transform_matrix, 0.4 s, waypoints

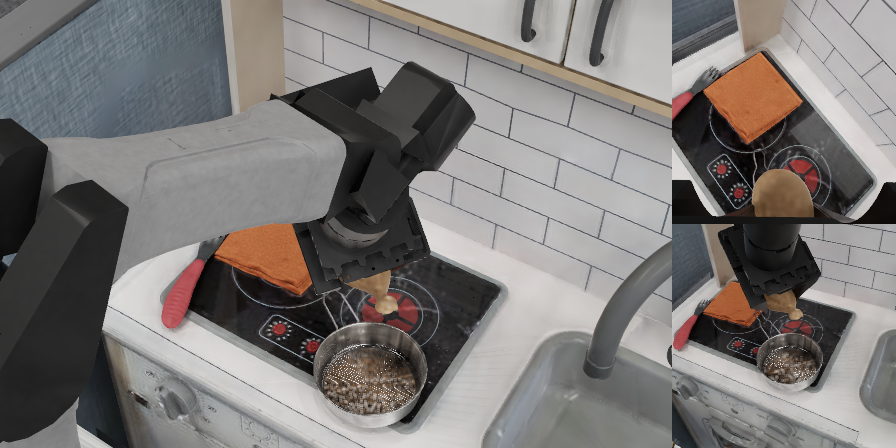R 368 -23 92, 46 38 -80, 76 -63 14, 43. Camera -136 -314 776, 58 36 -73, 53 -85 0
matrix: 0.456 0.760 0.463 0.368 0.676 -0.634 0.375 -0.023 0.579 0.142 -0.803 0.092; gripper: 0.043

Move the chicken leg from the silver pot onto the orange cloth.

matrix: 0.598 0.530 0.602 0.410 0.390 -0.848 0.359 0.065 0.700 0.020 -0.714 0.080; gripper: 0.000
